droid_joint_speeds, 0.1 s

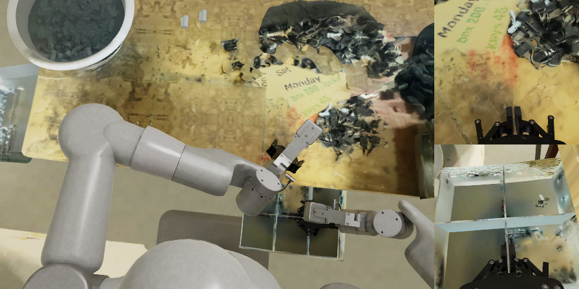R joints 36 98 -81 -122 33 -11 41, 195 -209 -58, 0 72 -69, 100 -1 0, 3. L joints -81 0 101 -104 -125 8 70, 358 -172 12, 54 -36 -76, -55 -83 1, 3. Camera 151 -7 958, 21 2 -98, 11 -99 0

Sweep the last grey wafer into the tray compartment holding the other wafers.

[0.00, 0.00, 0.00, 0.00, 0.00, 0.00, 0.00, 1.00, 0.00, 0.04, 0.01, -0.13, -0.01, -0.03, 0.07, 0.96]
